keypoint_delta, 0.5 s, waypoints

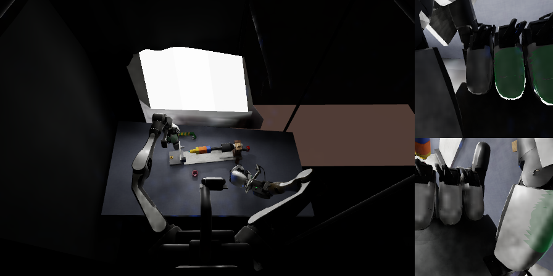R 209 1232 564, 9 83 55, 98 4 -21, 40, tips 29 107 71, 32 40 76, 19 75 5, 35 73 -7, 50 72 -24. L -164 1153 675, 68 55 -49, -12 74 66, 18, tips 39 -99 65, 37 -55 68, 19 -76 8, 34 -74 -5, 46 -74 -24. Camera 1294, 1 84 54, 100 -1 0

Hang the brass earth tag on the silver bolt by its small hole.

R495514497505497502497495507t500500500i500500500r500500500 L502500500504485489499512512t500500500i500500500l500500500
